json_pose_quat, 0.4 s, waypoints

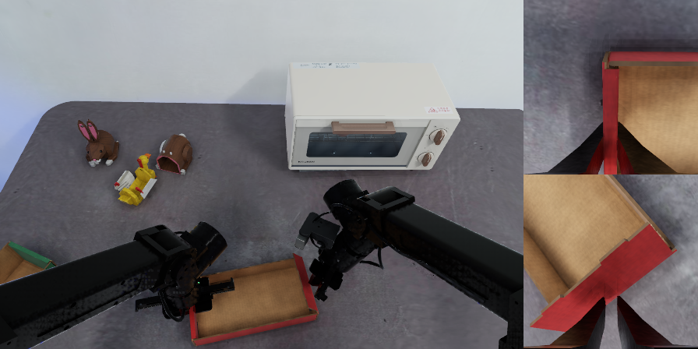R 273 -114 64, -9 40 -91, 84 -46 -29, 9. L 232 122 28, 1 0 -100, 19 -98 0, 8. Camera 3 -5 739, 62 -1 -79, -1 -100 1
{"right": {"position": [0.273, -0.114, 0.064], "rotation": [0.200, -0.854, -0.478, -0.058], "gripper": 0.009}, "left": {"position": [0.232, 0.122, 0.028], "rotation": [0.001, -0.995, -0.096, -0.008], "gripper": 0.008}}

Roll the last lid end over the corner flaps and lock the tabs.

{"right": {"position": [0.278, -0.101, 0.062], "rotation": [0.154, -0.924, -0.349, -0.025], "gripper": 0.026}, "left": {"position": [0.230, 0.121, 0.027], "rotation": [0.000, -0.996, -0.093, -0.003], "gripper": 0.000}}
